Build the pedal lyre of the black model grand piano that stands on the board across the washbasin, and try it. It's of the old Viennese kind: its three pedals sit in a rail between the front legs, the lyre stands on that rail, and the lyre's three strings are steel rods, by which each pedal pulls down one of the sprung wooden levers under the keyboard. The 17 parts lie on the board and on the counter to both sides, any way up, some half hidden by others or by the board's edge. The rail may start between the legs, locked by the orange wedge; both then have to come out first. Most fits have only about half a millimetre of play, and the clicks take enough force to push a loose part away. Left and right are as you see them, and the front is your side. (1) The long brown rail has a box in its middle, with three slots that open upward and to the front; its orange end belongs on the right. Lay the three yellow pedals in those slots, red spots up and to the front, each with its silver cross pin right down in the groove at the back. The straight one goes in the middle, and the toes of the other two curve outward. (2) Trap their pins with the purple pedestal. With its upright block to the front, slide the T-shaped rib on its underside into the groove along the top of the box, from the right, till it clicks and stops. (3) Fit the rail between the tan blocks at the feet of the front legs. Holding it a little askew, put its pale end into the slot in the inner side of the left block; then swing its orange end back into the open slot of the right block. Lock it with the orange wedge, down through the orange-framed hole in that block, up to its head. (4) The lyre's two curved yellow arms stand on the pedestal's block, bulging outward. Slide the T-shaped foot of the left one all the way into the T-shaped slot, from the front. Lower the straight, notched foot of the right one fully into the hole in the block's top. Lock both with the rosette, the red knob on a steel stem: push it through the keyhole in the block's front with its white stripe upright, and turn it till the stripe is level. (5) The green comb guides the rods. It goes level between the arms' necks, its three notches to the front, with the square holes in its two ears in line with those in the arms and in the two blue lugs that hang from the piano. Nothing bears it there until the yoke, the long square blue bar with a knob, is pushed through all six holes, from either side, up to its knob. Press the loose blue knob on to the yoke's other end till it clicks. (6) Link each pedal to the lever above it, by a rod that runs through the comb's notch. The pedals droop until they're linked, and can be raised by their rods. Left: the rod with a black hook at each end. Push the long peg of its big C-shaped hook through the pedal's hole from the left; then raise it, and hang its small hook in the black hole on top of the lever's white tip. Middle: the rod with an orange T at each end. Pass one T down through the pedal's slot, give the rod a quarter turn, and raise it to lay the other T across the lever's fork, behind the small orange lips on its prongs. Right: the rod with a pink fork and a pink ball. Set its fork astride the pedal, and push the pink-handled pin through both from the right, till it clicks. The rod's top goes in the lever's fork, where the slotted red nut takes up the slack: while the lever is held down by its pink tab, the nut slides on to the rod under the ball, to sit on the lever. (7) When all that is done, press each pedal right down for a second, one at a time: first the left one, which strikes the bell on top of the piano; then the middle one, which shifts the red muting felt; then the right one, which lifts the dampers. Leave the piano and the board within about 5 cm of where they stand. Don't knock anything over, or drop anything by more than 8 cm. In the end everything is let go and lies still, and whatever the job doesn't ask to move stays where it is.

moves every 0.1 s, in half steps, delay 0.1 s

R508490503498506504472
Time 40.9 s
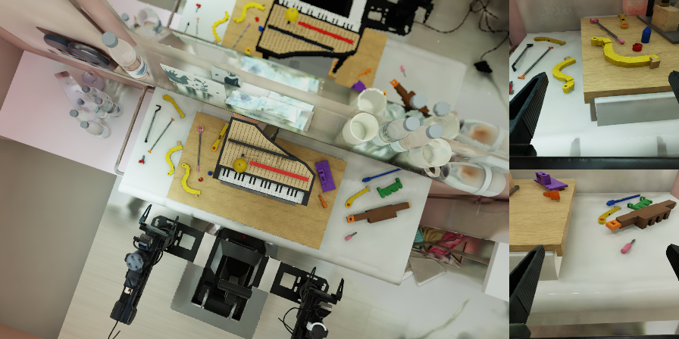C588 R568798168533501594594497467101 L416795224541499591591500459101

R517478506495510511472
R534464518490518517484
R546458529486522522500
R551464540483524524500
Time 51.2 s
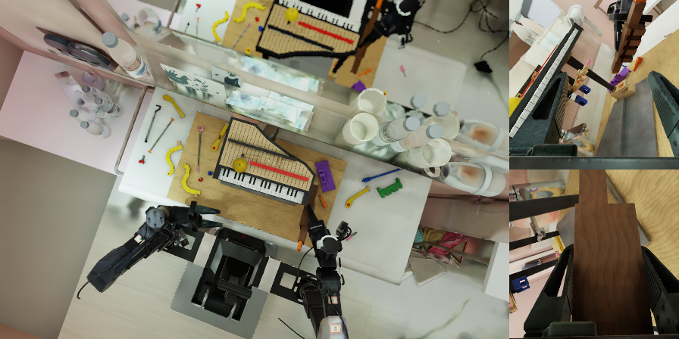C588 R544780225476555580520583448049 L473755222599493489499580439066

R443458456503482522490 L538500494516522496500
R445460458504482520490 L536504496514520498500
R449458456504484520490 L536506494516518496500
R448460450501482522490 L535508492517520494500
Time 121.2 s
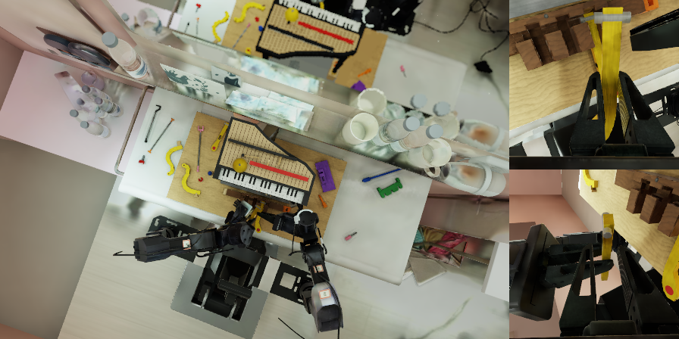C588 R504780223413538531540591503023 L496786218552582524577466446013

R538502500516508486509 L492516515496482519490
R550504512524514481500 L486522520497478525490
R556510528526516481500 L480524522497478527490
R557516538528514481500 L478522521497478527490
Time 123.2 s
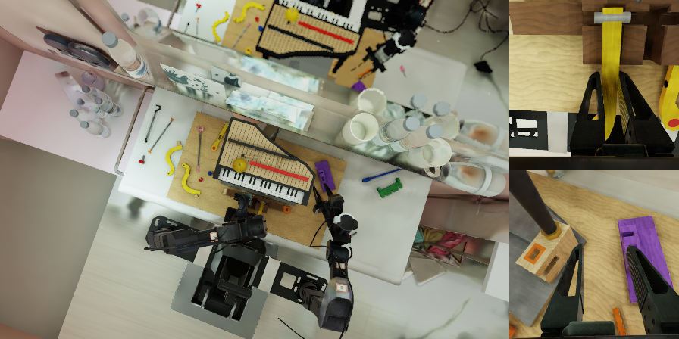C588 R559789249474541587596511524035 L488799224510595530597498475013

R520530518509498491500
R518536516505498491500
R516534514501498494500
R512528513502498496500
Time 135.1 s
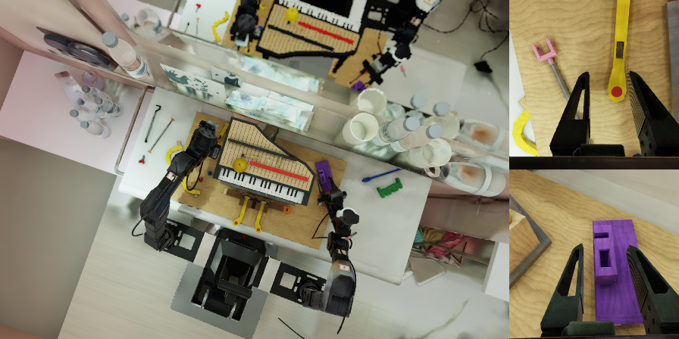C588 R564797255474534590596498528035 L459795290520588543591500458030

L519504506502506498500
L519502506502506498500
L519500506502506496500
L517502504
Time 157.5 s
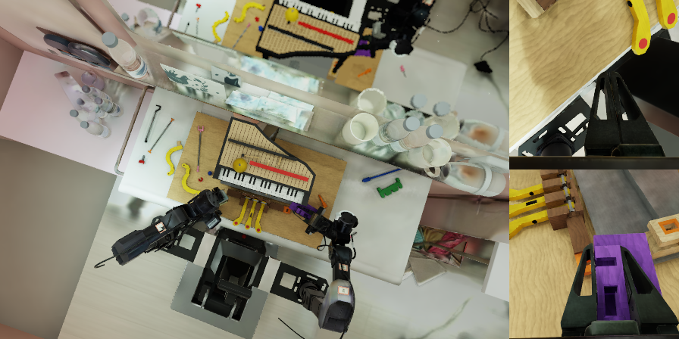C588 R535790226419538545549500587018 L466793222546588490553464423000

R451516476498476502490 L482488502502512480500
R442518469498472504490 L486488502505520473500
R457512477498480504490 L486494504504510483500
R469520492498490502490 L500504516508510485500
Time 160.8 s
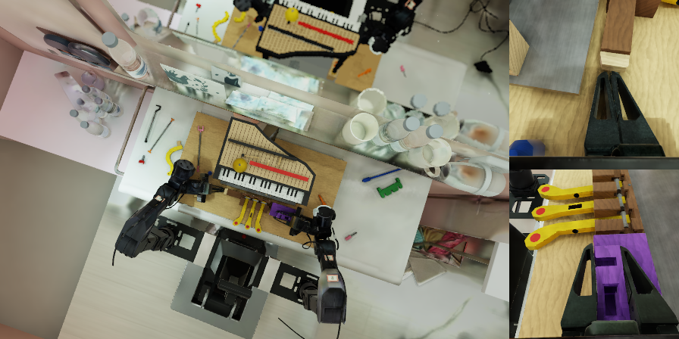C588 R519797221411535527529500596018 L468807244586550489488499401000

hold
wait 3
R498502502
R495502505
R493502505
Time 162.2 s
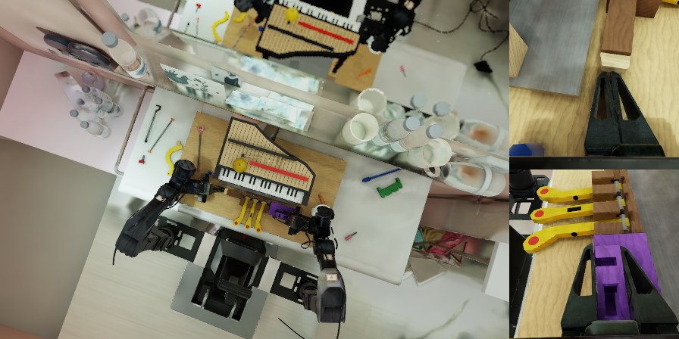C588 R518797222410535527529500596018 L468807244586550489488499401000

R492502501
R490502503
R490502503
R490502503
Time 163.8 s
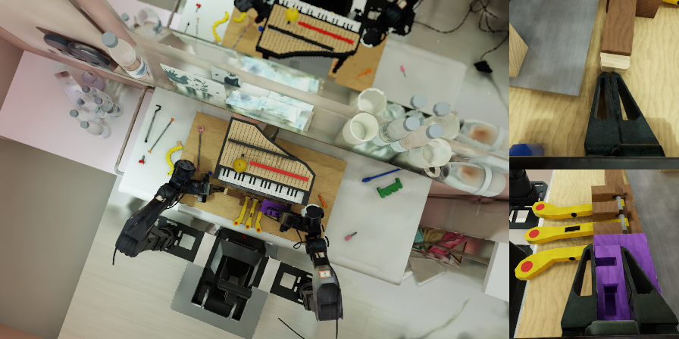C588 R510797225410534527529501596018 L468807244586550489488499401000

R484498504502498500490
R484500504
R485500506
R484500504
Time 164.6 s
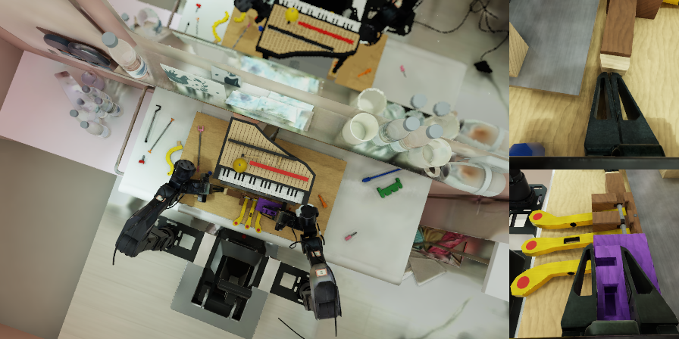C588 R506797226410535528530501595018 L468807244586550489488499401000

R500500500
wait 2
R504498498
R507494495504500500490
R502496500
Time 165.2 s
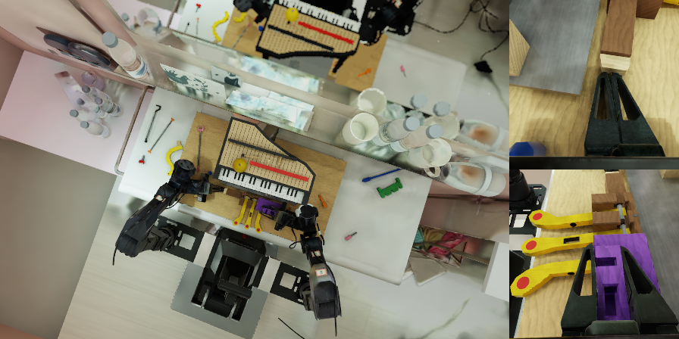C588 R506797226410535528530500596018 L468807244586550489488499401000

R494498503
R488498503
R484498504
R480498504
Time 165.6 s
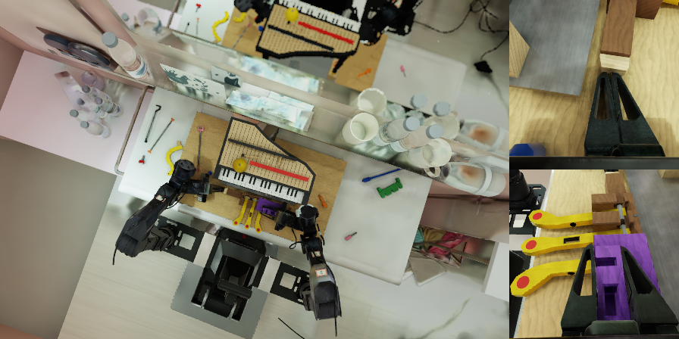C588 R506797226410534528530500595018 L468807244586550489488499401000

R500500500500500500490
R500500500
L502500496
hold
R504500500
R507500495504500500490
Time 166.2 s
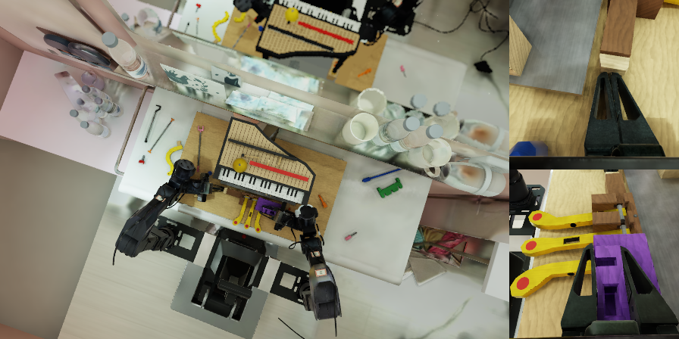C588 R506797226411535529531500595018 L468807245586550490488500401000

R502500500
R494500503
R490500503
R484498504
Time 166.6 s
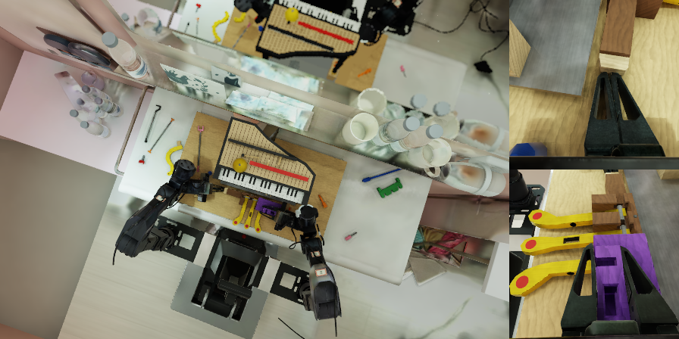C588 R506797226411534529531500595018 L468807244586550490488500401000

R480500504
R500500500500500500490
R500500500
hold
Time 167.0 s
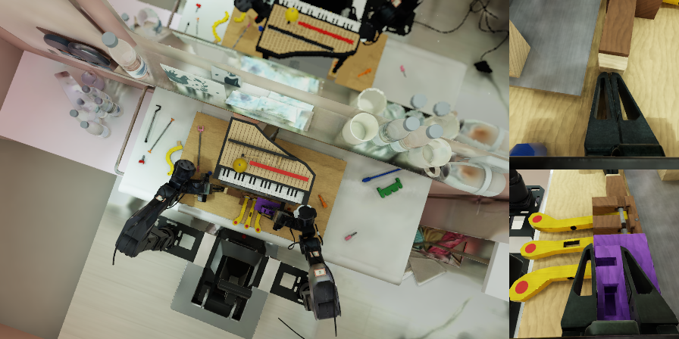C588 R505797226411534529531500595018 L468807244586550489488500401000

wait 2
R504496500502502500490
R508494499
R502494500
R494496503
R488498503
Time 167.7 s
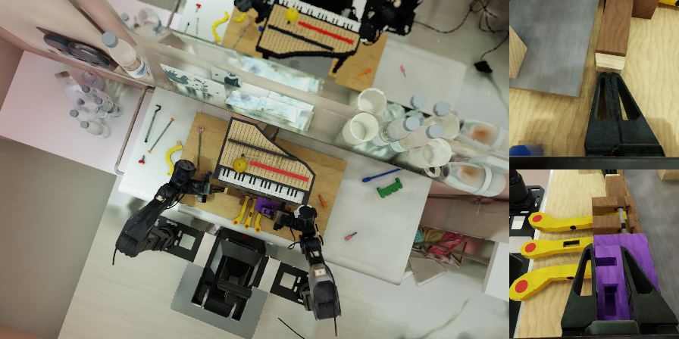C588 R505797226411534529531500595018 L468807244586550489487499401000

R490498503
R486496504
R500500500500500500490
R500500500
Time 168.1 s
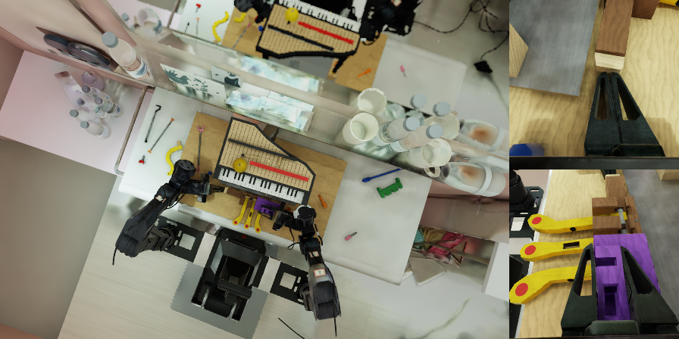C588 R504797227411534530532501595018 L468807244586550489488499401000

hold
hold
R500500500500500500514
R502500500500500500513
R502500500500500500509
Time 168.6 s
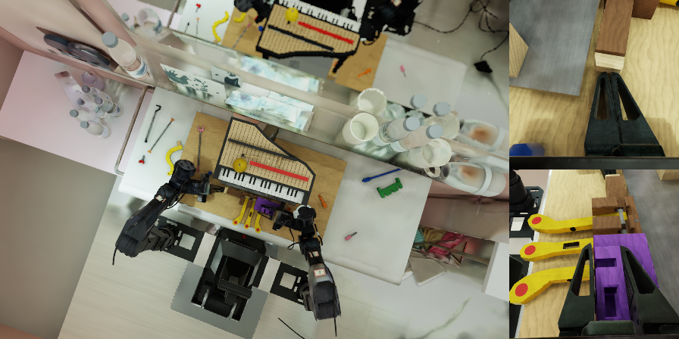C588 R504797227411534530532501595029 L468807244586550489488499401000

hold
R508496497
R513492494
R521488493
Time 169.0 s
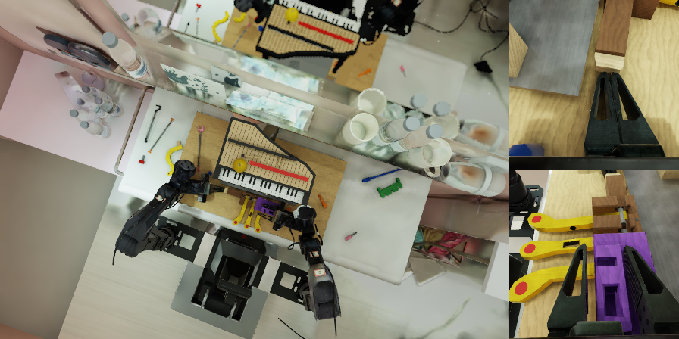C588 R505798226411535529532501595029 L468807244586550489488499401000

R522484495
R520482496504502502500
R512486497
R512490497
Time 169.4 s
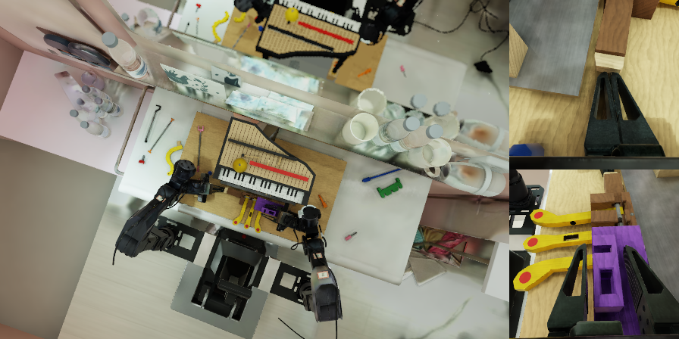C588 R508796226411534530532500595029 L468807244586550489488499401000

R513492494
R517492494
R517490494
R513492494
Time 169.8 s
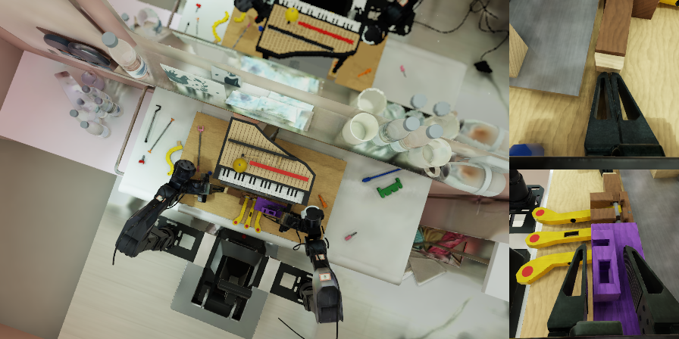C588 R510795225411534530532500595029 L468807244586550489488499401000

R508492497
R504494498
R502494498
R502496498
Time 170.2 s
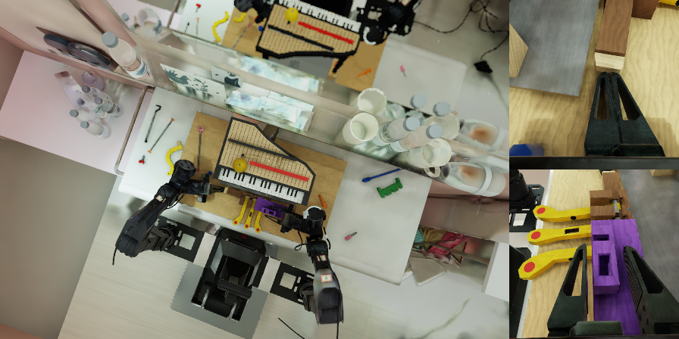C588 R512794225411534530532500595029 L468807244586550489488499401000

R502496498
R502496498
R502496498
R502496498
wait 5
R511490493502500500470
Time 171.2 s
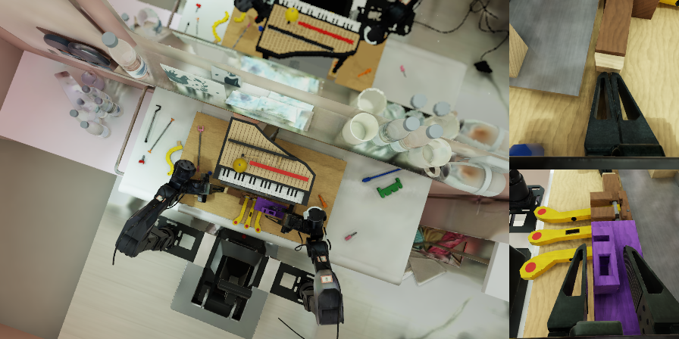C588 R512794225411534530532500595029 L468807244586550489488499401000

R522480485504500500470
R543458469508500501483
R555438455515498504483
R557432457519500506483
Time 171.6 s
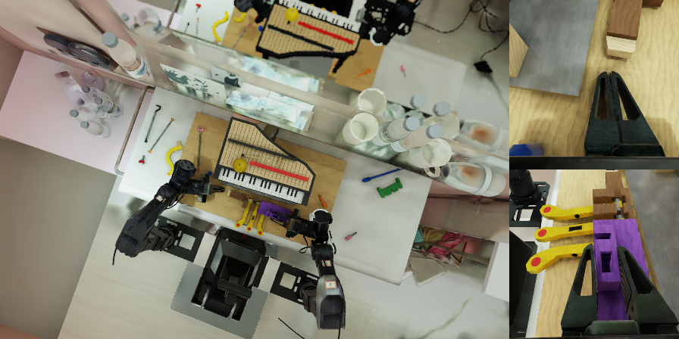C588 R517792219411534529531499595018 L468807244586550489488499401000

R552440464519502506490
R541486493509502505490
R533526522501502506490
R519534528496500504490
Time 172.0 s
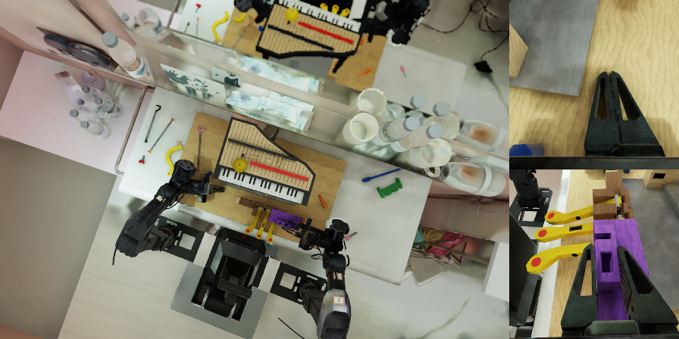C588 R526785215410529532531492595018 L468807244586550489488499401000

R513542529493500505490
R511538525495498505490
R511536523496498504490
R511532521495500505490
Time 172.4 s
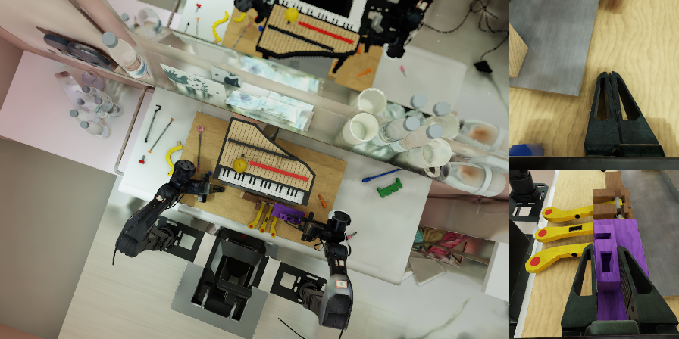C588 R529793219409527530531497595018 L468807244586550489488499401000

R509528521
R508528517
R510530517
R512532515496502498490
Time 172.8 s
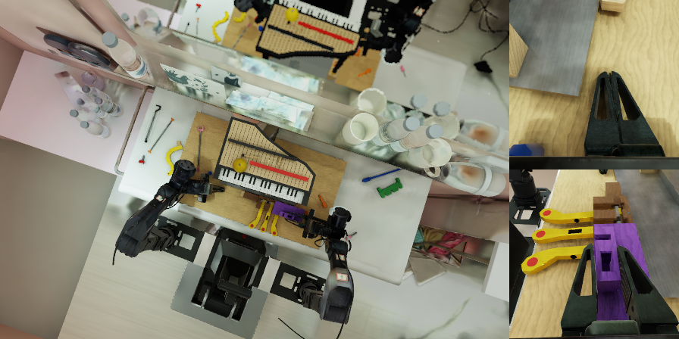C588 R529794221407524529529497596018 L468807244586550489488499401000

R512536517494504499490
R514542518492506497490
R514546518491506495490
R516548518491506493490
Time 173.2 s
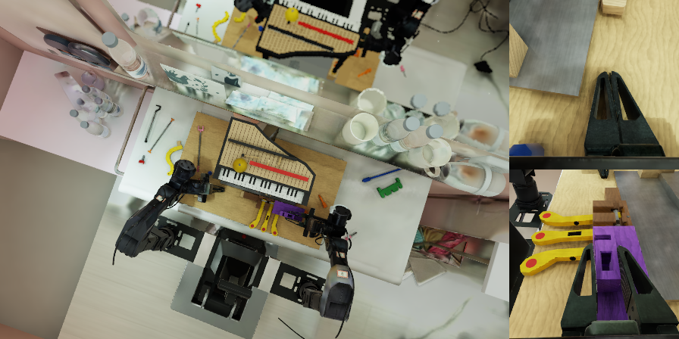C588 R529794221406520527527496596018 L468807244586550489488499401000

R514548516489508491490
R514548516489510491490
R514548516489510491490
R514548514489508489490
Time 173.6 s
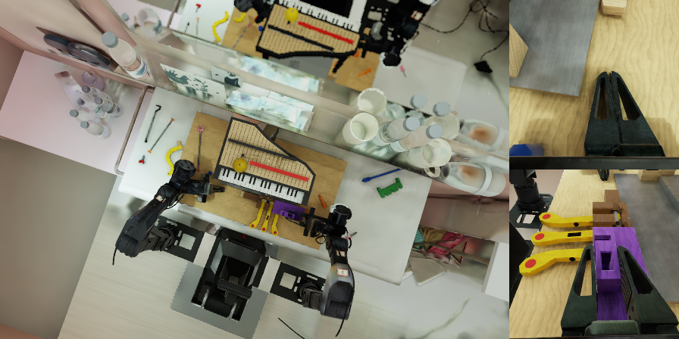C588 R529794222406519527526496596018 L468807244586550489488499401000

R514548514489508489490
R514548514489510489490
R514546514489510489490
R514548514487510489490
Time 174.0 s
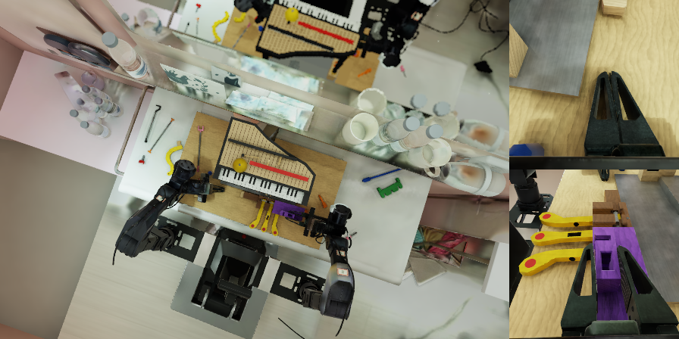C588 R529794222405519526526495596018 L468807244586550489488499401000

R509520505493504495490 L508498499
R502494498502500500490 L514496498500504500500
R502498498498502500490 L526494495500508500500
R502502496 L532494494500510500500
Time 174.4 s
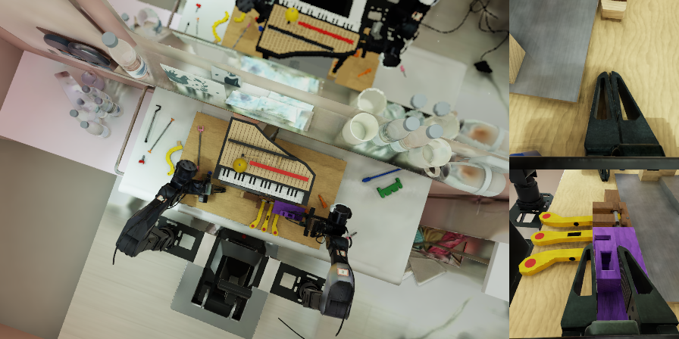C588 R530794221406519527526496596018 L470806243586550487486499401000

R500504496 L533496492500512500500
L531498492500512500500
L530498495500510500500
L528498495500510500500
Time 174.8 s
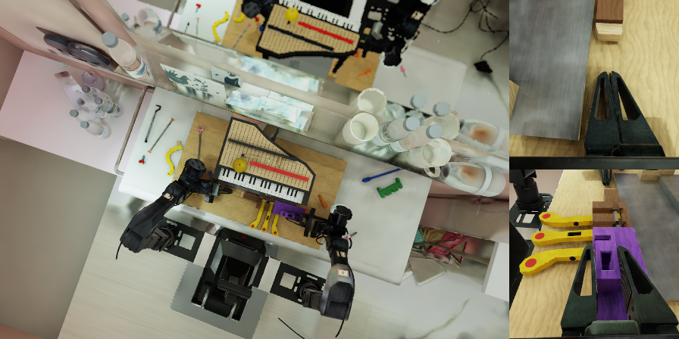C588 R530794221406519527527495596018 L477806242584550480478498402000

R500504498496500500514 L526500495500510500500
R500502498496500500514 L526502495500510500500
R500502500498500500511 L522502495500510500500
L518500496500508500500
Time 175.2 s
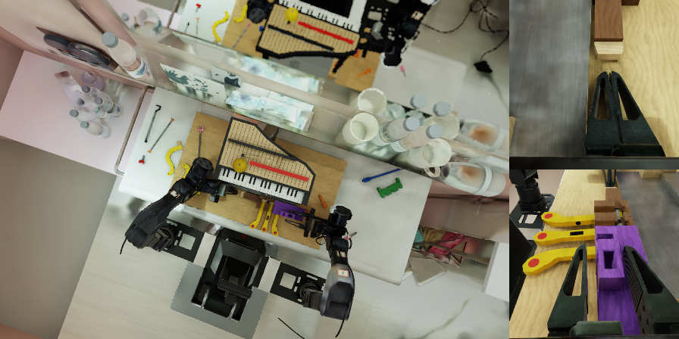C588 R530794221406520527527498596030 L481806241583550476473498404000

R508498501 L510498497
R516496502 L504498498
R526492501
R530494500
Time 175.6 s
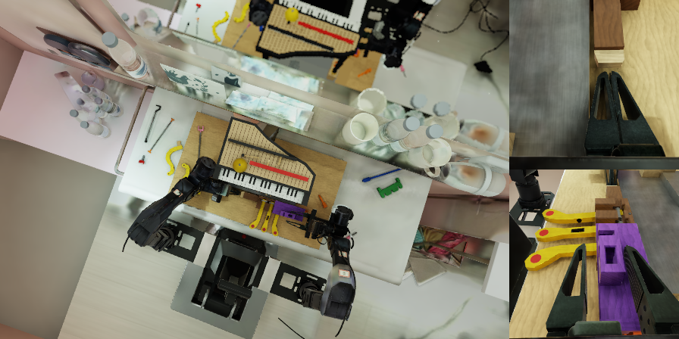C588 R531794220406520527526496596030 L482806241582551474471498404000

R530494500
R528496501
R518498502
R519500504
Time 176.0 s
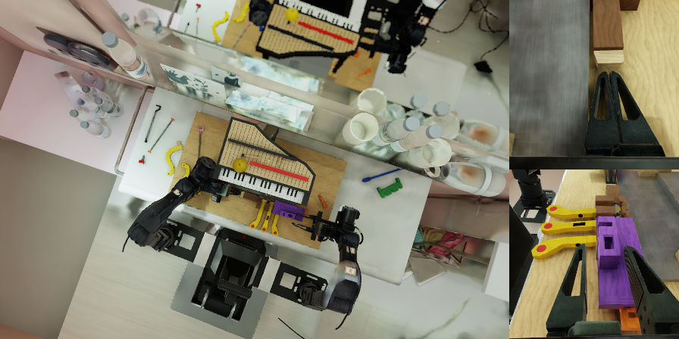C588 R537792218406521527527497596030 L482806241582550474470498405000

R518500502
R518500502
R515502504
R514502502
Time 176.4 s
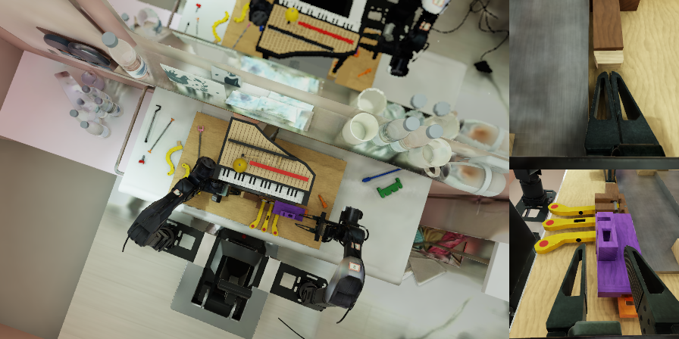C588 R539791218406520527526496596030 L482806241582550474470498405000

R514500502
R516500502
R510502503
R507504505
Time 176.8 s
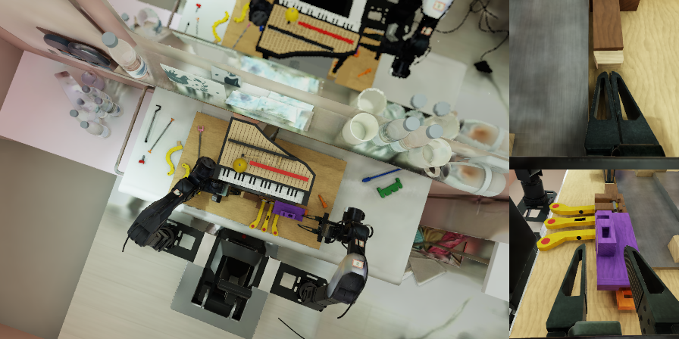C588 R541791217406520527526496596030 L482806241582550474470498405000

R502502504
R502502504
R502502504
hold
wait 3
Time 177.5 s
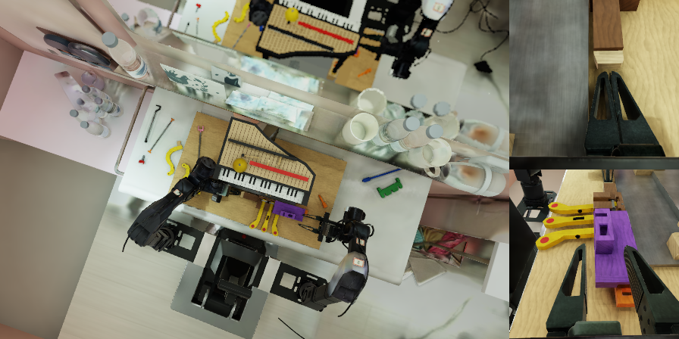C588 R542791217406520527527497596030 L482806241582550474470498405000

hold
hold
hold
R515508506498502496469 L502502500
R530516513493506493469 L502504500498498502500
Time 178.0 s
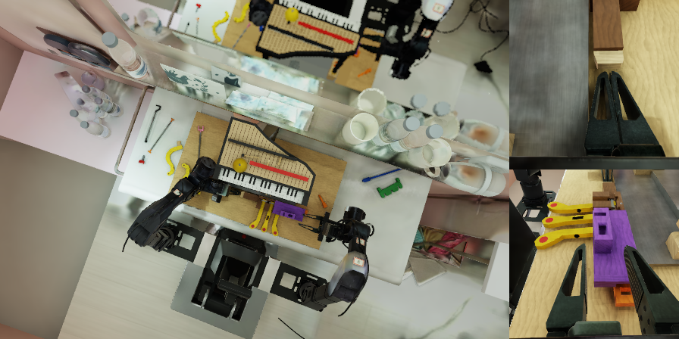C588 R542791218406520527527497596024 L482806241582550473470498405000

R534524516491506491484 L504502500
R526526513493504491500
R519524510493502493500 L502500500500498500500
R517518508495502495500 L502500500
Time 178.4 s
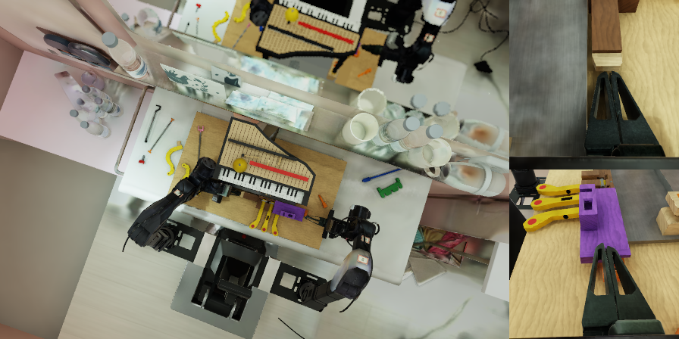C588 R547795220408527528529500596000 L483806241582551473470498405000

R515514508495502495500
R509510505
R500510504498498496500
R496514502500496496500
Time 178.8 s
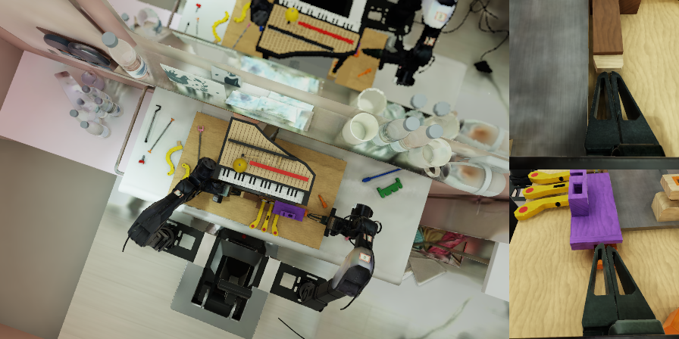C588 R550798221409531528530501595000 L483806241582550474471498404000

R492514503499494494500
R490514503497494494500
R492508503
R496504500
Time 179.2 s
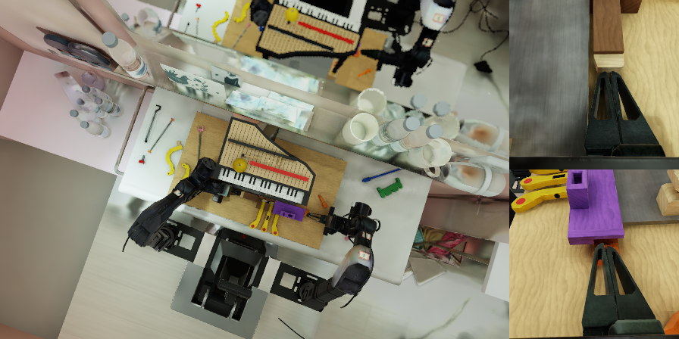C588 R549800221410534525528502596000 L483807241582551474471498404000

hold
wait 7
R494498501
R490496501500498502500
R486496502
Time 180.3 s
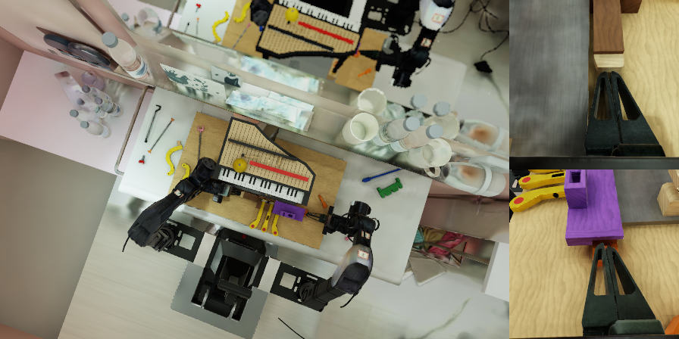C588 R548800222410535525527502596000 L483807241582551474471497404000

R484498502
R480498504
R478494503
R478492503
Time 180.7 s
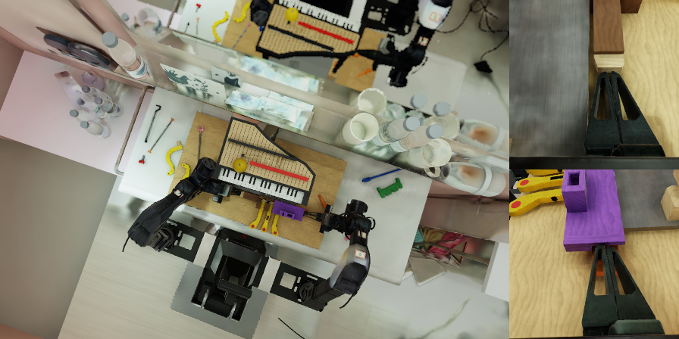C588 R546801223409535524527503596000 L483807241582551474471497404000

R478492503
R478492503
R478494501
R478494501
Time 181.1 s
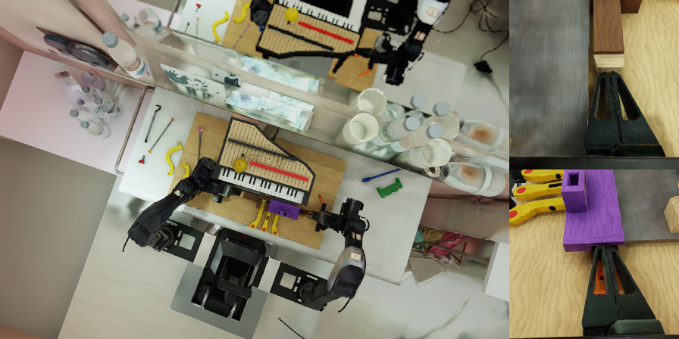C588 R541801224409535524527503596000 L483807241582551474471497404000

R478492501
R478492501
R476492501
R470492501
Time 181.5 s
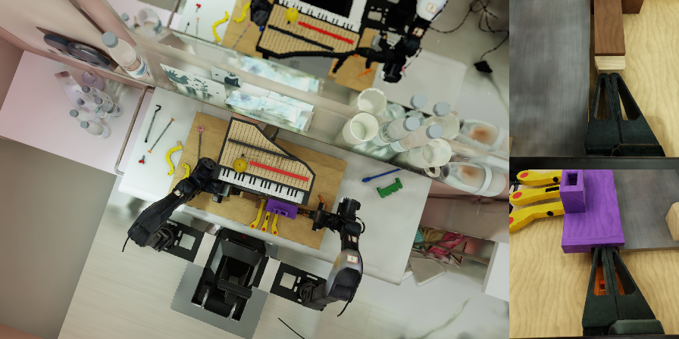C588 R539801225410535526528503596000 L483807241582551475472498404000

R466492502506496501500 L504498498
R462492502506494501500 L505498495
R500500500500500500500 L507498495
R500500500 L509498493
